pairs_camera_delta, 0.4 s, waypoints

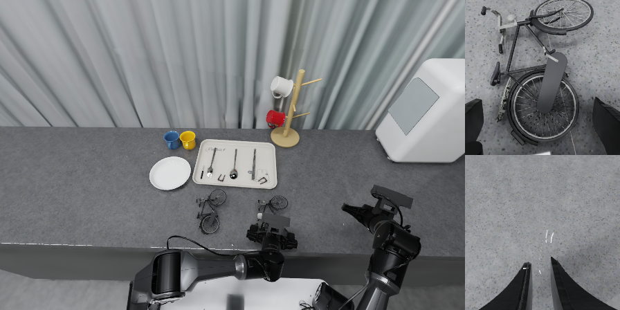R 415 172 651, 33 -5 94, 89 36 -29, 14. L 139 272 769, 14 -5 99, 98 17 -13, 98. Camera 804, 0 -65 -76

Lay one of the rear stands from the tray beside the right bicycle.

R: position x=+3 y=-1 z=-1 rotation rx=+0.0 ry=+0.8 rz=-0.2 grip=+1 | L: position x=+9 y=-73 z=-21 rotation rx=-7.9 ry=+2.6 rz=+8.3 grip=-1
